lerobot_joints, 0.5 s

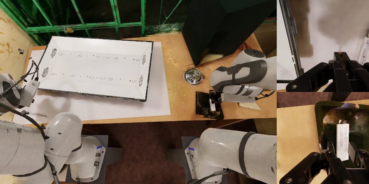R joints -17 -7 -2 -166 -8 146 -10, 263 -405 45, -24 1 -97, 6 100 -1, 33. L joints 67 3 -11 -156 21 168 -47, 260 660 65, 5 18 -98, -99 15 -2, 9. Camera 3 1 833, 37 4 -93, 2 -100 -4
{"right_j1.pos": -16.8, "right_j2.pos": -6.7, "right_j3.pos": -2.1, "right_j4.pos": -166.2, "right_j5.pos": -7.5, "right_j6.pos": 146.0, "right_j7.pos": -9.6, "right_grip.pos": 38, "left_j1.pos": 67.3, "left_j2.pos": 3.2, "left_j3.pos": -11.5, "left_j4.pos": -156.1, "left_j5.pos": 20.8, "left_j6.pos": 168.3, "left_j7.pos": -47.1, "left_grip.pos": 11}

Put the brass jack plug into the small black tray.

{"right_j1.pos": -24.1, "right_j2.pos": -12.8, "right_j3.pos": -9.3, "right_j4.pos": -161.9, "right_j5.pos": -8.6, "right_j6.pos": 138.5, "right_j7.pos": -13.8, "right_grip.pos": 44, "left_j1.pos": 63.8, "left_j2.pos": -14.1, "left_j3.pos": -11.3, "left_j4.pos": -158.0, "left_j5.pos": 4.0, "left_j6.pos": 152.8, "left_j7.pos": -32.5, "left_grip.pos": 0}
